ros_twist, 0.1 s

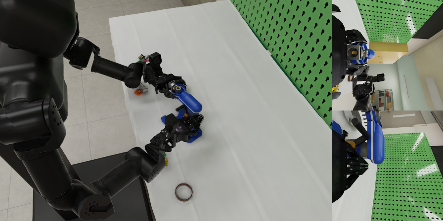R 530 -65 163, 92 39 0, 39 -92 0, 0. L 474 63 204, 38 -89 26, -92 -40 0, 62. Camera 242 -662 1050, 14 60 -79, 97 -23 0

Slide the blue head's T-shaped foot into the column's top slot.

right_twist: {linear: {x: -0.147, y: -0.062, z: -0.004}, angular: {x: 0.00, y: 0.00, z: 0.00}}
right_gripper: {position: 0.000}
left_twist: {linear: {x: 0.001, y: -0.003, z: 0.004}, angular: {x: 0.00, y: 0.05, z: 0.00}}
left_gripper: {position: 0.080}
